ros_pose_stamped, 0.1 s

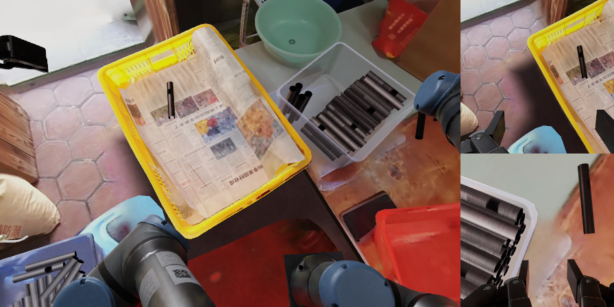R 408 -573 170, 30 -3 -95, -47 -87 -12, 40. L 367 309 425, 48 2 -87, 0 -100 -2, 88. Camera 69 4 760, 38 -5 -92, -6 -100 3
right_pose: {position: {x: 0.4080, y: -0.5731, z: 0.1702}, orientation: {x: -0.956, y: 0.250, z: -0.152, w: 0.023}}
right_gripper: {position: 0.0396}
left_pose: {position: {x: 0.3675, y: 0.3094, z: 0.4253}, orientation: {x: -0.968, y: 0.003, z: -0.250, w: 0.012}}
left_gripper: {position: 0.0876}

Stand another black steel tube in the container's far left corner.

right_pose: {position: {x: 0.3946, y: -0.6227, z: 0.1388}, orientation: {x: -0.943, y: 0.216, z: -0.250, w: -0.041}}
right_gripper: {position: 0.0461}
